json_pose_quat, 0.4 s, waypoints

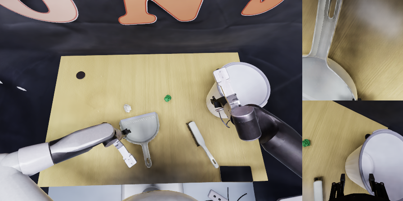R 444 -296 313, 63 -13 -77, 23 -91 34, 51. L 332 144 47, 11 -14 -98, -56 81 -17, 2. Camera 187 4 982, 35 -1 -94, -3 -100 0
{"right": {"position": [0.444, -0.296, 0.313], "rotation": [0.128, 0.925, 0.167, 0.315], "gripper": 0.051}, "left": {"position": [0.332, 0.144, 0.047], "rotation": [0.031, -0.298, 0.950, -0.081], "gripper": 0.002}}

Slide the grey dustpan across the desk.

{"right": {"position": [0.440, -0.291, 0.328], "rotation": [0.120, 0.926, 0.168, 0.315], "gripper": 0.052}, "left": {"position": [0.332, 0.142, 0.048], "rotation": [0.030, -0.328, 0.941, -0.081], "gripper": 0.000}}
